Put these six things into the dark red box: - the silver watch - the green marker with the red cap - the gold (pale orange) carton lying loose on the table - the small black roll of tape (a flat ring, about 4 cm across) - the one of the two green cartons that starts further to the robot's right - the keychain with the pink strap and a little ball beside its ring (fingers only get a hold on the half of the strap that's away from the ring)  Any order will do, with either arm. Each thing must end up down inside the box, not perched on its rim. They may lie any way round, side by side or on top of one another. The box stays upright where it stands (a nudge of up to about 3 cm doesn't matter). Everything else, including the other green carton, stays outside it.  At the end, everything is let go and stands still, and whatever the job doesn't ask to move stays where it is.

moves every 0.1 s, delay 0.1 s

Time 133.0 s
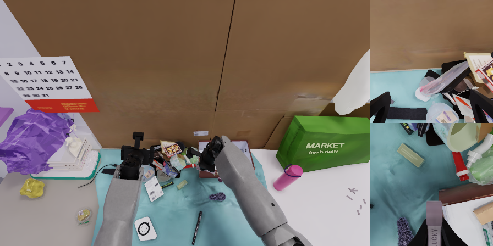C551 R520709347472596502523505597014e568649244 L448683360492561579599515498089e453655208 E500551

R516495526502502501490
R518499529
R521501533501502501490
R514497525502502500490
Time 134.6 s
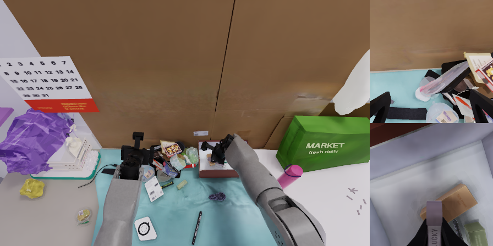C551 R536734370469595509533501595014e565638266 L447683360492561579599515498089e453655208 E500551

R498499505501500501516
R499499503501500501514
hold
hold
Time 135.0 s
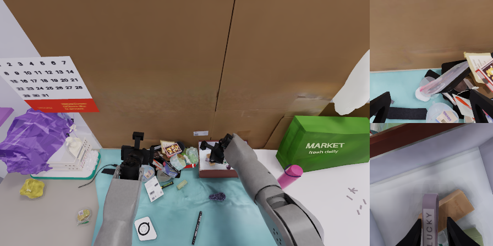C551 R535734371468594510532501595028e564637268 L447683360492561579599515498089e453655208 E500551

hold
hold
R501489501500500500540
R500477500500500500540
R500463497500500500540
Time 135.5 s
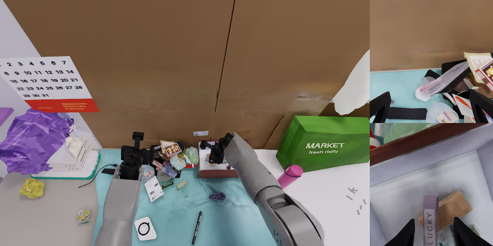C551 R534730371467594510532501595052e565638266 L447683360492561579599515498089e453655208 E500551

R504458491500500499529
R506458480501500499516
R505460470501500499506e530519464
R504465464e531516465
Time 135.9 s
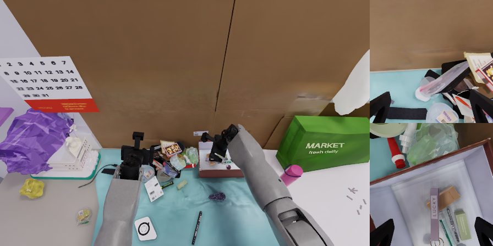C551 R534711368466593511533500594089e571643257 L447683360492561579599515498089e453655208 E500551

R505467465
R504473474
R504479481
R503490490
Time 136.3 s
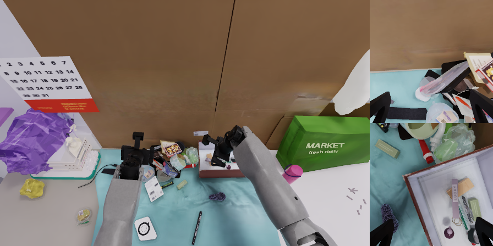C551 R534698356466594511532501595090e580648246 L448683360492561579599515498089e453655208 E500551

R502498497
R502503499
R502503499
R501503499
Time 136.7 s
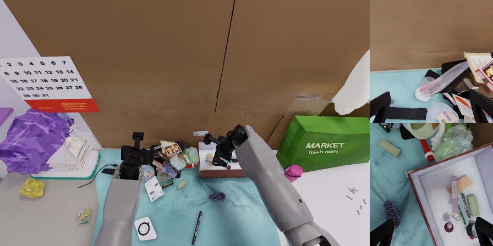C551 R535695355467593512532500595090e582648245 L448683360492561579599515498089e453655208 E500551

R501503498
R500503498
R500502499
hold
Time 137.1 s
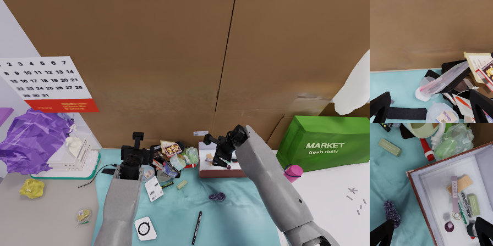C551 R535695355467594512533500595090e582648245 L448683360492561579599515498089e453655208 E500551

hold
hold
hold
hold
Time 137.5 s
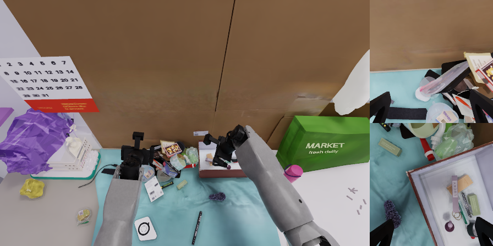C551 R535695355467594512533500595090e582648245 L448683360492561579599515498089e453655208 E500551

hold
hold
hold
hold
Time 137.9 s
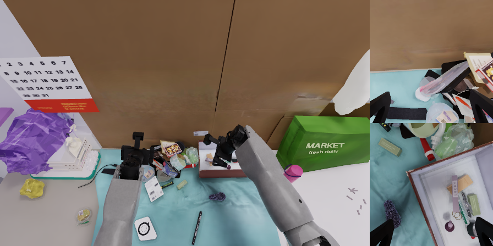C551 R535695355467594511533500594090e582648245 L448683360492561579599515498089e453655208 E500551

done
